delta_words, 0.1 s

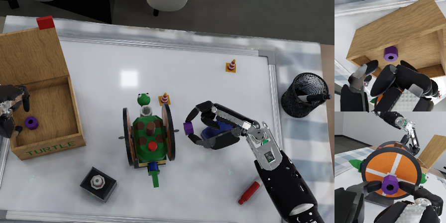R 110 758 281, -97 13 -20, -23 -30 92, 27, tips 16 21 147, -1 69 141, -6 41 89, -15 37 86, -37 37 81. L -253 783 304, 50 86 -10, 19 0 98, 37, tips 43 15 136, 57 74 125, 45 47 85, 53 47 79, 68 35 63. Camera 881, 7 92 39, 100 -8 0

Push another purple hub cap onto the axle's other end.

R left 4 down 11 away 3 tipnear 4 cw 2 tipleft 7 close 27t500500500 L right 0 tipaway 0 open 6t500500500i500499500
